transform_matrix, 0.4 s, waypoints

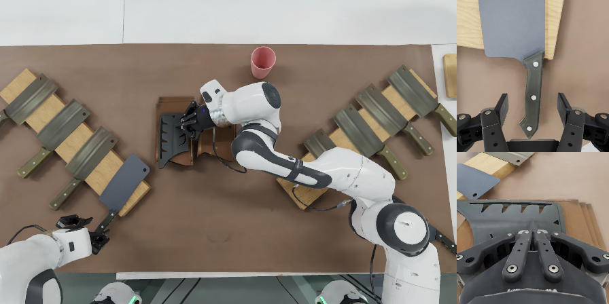R 619 153 63, -8 79 -61, 99 0 -14, 1. L 302 395 75, 9 -5 -99, -57 -82 -1, 63. Camera 436 -8 860, 12 0 -99, -1 -100 0
right matrix: 0.112 0.990 -0.082 0.619 0.615 -0.004 0.788 0.153 0.780 -0.138 -0.610 0.063; gripper: 0.001
left matrix: 0.814 -0.573 0.091 0.302 -0.571 -0.819 -0.052 0.395 0.104 -0.010 -0.995 0.075; gripper: 0.063

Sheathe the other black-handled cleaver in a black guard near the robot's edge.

right gripper: 0.000
left matrix: 0.811 -0.580 0.079 0.308 -0.577 -0.815 -0.060 0.390 0.099 0.003 -0.995 0.034
